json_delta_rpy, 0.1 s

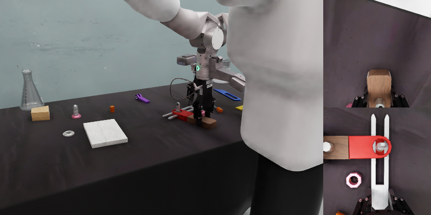R 504 -116 24, -9 31 -95, 96 29 0, 34. L 374 -63 15, 1 0 -100, -32 95 0, 42. Camera -321 454 366, 83 -44 -34, -46 -89 0

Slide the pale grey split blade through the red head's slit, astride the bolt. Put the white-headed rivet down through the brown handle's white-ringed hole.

{"right": {"position": {"x": -0.9, "y": 2.6, "z": 0.0}, "grip": 0.00}, "left": {"grip": 0.00}}
